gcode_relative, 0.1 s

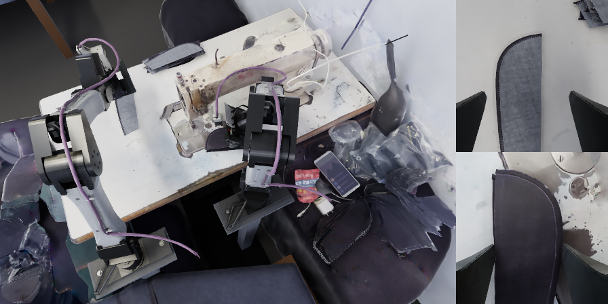R 217 -216 36, 33 62 -71, 93 -35 12, 69. L 515 52 83, 76 -23 -61, -17 -97 15, 86. Camera -203 -9 857, 40 -19 -90, -44 -90 -1

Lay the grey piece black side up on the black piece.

T1 G91 G1 X0.0 Y0.0 Z0.0 A0.0 B0.0 C0.0 S39.6
T2 G91 G1 X0.9 Y0.1 Z-4.8 A0.8 B0.3 C-0.2 S86.8
